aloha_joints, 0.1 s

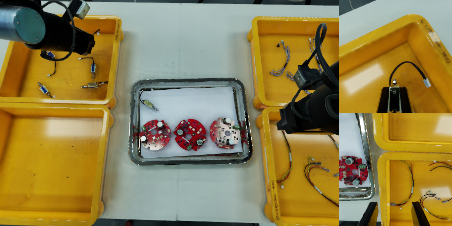R joints -31 -74 34 -128 -59 80 -35, 238 -271 138, -1 0 -100, 4 -100 0, 47. L joints -64 57 -64 -60 89 28 107, 510 278 64, 46 -26 -85, -48 -88 1, 12. Camera 125 11 589, 29 1 -96, 2 -100 -1
[-1.120, 0.989, -1.115, -1.045, 1.546, 0.489, 1.866, 0.26, -0.548, -1.283, 0.597, -2.231, -1.029, 1.400, -0.610, 0.99]

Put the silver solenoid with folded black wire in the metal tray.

[-1.123, 1.010, -1.121, -1.078, 1.530, 0.492, 1.835, 0.00, -0.548, -1.283, 0.597, -2.231, -1.029, 1.400, -0.610, 0.99]
